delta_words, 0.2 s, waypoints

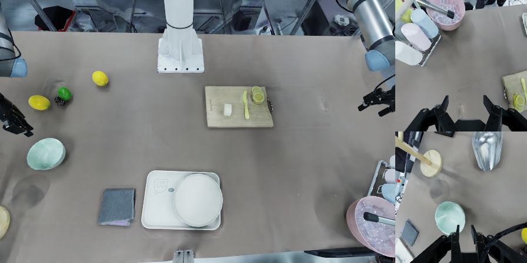R -621 688 300, 16 96 -25, -51 30 81, 33. L 714 590 372, -13 99 -8, -98 -12 18, 87. Camera 808, 5 91 42, 100 -6 0

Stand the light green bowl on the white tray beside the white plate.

R right 5 down 30 near 8 tipaway 0 close 1
